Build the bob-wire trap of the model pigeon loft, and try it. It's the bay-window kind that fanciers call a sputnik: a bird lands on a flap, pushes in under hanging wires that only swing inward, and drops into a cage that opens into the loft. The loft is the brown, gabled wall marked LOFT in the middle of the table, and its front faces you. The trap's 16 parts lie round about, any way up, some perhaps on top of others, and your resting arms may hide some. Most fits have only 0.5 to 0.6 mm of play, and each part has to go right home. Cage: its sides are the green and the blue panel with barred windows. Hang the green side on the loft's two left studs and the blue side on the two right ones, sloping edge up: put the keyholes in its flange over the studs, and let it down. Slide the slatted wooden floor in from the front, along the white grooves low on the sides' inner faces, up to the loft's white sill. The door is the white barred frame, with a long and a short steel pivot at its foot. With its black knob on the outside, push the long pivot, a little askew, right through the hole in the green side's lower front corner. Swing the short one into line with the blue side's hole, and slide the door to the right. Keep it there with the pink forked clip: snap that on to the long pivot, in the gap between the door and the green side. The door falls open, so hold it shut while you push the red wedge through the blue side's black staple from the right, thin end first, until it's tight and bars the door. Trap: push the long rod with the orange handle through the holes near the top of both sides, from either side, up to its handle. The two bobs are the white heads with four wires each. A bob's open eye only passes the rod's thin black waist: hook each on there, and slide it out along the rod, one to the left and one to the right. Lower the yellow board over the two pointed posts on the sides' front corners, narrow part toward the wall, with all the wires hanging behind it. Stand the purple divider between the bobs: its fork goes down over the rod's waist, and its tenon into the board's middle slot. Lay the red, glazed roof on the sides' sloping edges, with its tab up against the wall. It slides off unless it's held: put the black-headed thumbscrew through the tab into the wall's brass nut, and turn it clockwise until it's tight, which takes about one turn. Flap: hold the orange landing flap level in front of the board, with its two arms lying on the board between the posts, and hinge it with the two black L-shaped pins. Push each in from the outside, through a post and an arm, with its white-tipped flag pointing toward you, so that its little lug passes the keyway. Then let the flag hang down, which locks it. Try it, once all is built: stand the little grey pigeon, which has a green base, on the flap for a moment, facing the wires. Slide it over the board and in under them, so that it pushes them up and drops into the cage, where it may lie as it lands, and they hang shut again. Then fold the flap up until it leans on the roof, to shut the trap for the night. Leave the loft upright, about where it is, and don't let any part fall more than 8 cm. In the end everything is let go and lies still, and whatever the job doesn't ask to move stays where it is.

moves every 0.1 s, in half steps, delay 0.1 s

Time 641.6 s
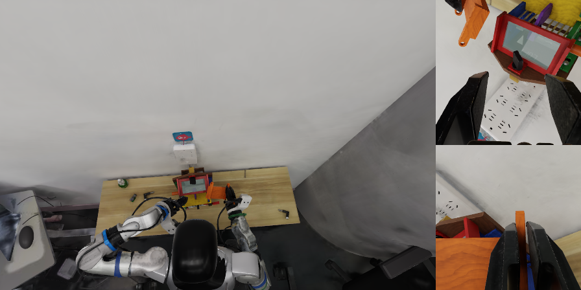C564 R509743319474513596579560513007e541742233 L470725297547570553415552507045e409688252

R460466496509492500494 L552566463544570506500
R476480495505494503494 L566558484548562479500
R487488496 L569536519546530453500
R488488496 L565510545544504439500
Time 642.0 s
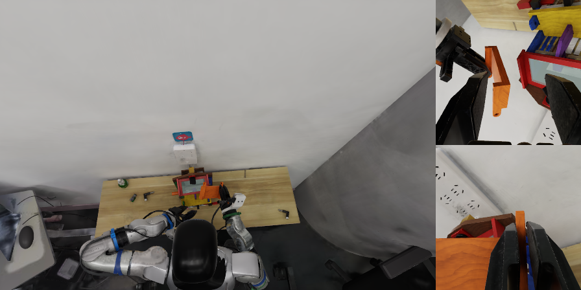C564 R506740319472511595579558517007e540743235 L481736295573548549431554549045e409699256

R490490497 L544500546527488446500e506612519
R490490497 L526502538515484461500e512592504
R492492498 L510498521509492482500
R494494499 L506492510508498493500
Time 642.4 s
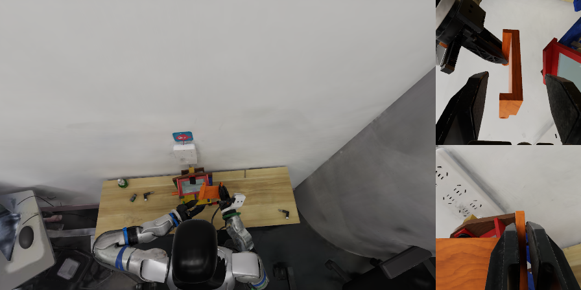C564 R505739319471510595579559518007e540743235 L486737301577526558441564550045e409711259

R497496501 L500500496
R497496501 L502502492
L502502492
L503502490
